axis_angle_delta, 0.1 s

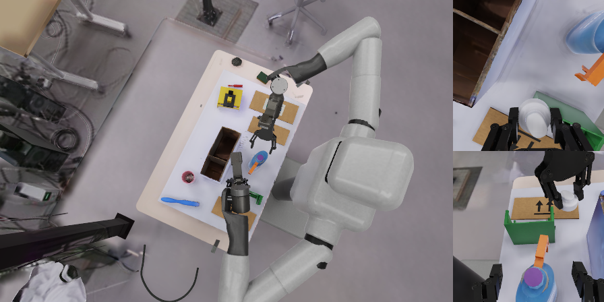R 262 -48 265, -14 85 -50, 99 9 -13, 72. L 302 107 201, 13 -27 -95, -89 -47 1, 33. Camera 313 192 1240, 8 -17 -98, -91 -42 0

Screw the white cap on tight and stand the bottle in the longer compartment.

right position: -1.0 -1.8 -3.3; rotation: 0.73 -0.14 -0.67 9.0; gripper: 7.2
left position: -1.9 -6.1 3.4; rotation: -0.01 -0.39 -0.92 2.7; gripper: 0.0
